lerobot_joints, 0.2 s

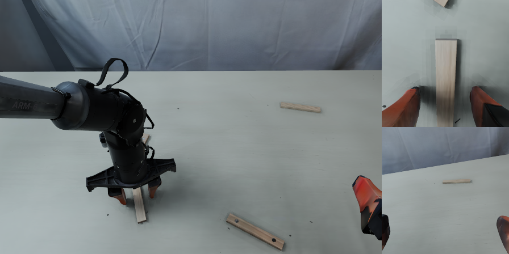R joints -1 0 -1 8 21 5, 176 -290 176, 97 3 -24, -2 -98 -19, 99. L joints -27 111 -62 -3 49 -50, 264 113 17, -4 3 -100, 29 -96 -4, 45. Camera -12 -2 497, 70 1 -71, 0 -100 -1
{"right_j1.pos": -0.9, "right_j2.pos": 0.2, "right_j3.pos": -0.6, "right_j4.pos": 7.8, "right_j5.pos": 21.1, "right_j6.pos": 4.6, "right_grip.pos": 99, "left_j1.pos": -27.3, "left_j2.pos": 111.2, "left_j3.pos": -61.8, "left_j4.pos": -2.8, "left_j5.pos": 48.7, "left_j6.pos": -49.6, "left_grip.pos": 45}

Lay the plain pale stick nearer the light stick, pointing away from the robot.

{"right_j1.pos": -0.9, "right_j2.pos": 0.2, "right_j3.pos": -0.6, "right_j4.pos": 7.8, "right_j5.pos": 21.1, "right_j6.pos": 4.6, "right_grip.pos": 99, "left_j1.pos": -27.7, "left_j2.pos": 110.5, "left_j3.pos": -59.5, "left_j4.pos": -2.6, "left_j5.pos": 45.9, "left_j6.pos": -49.5, "left_grip.pos": 44}
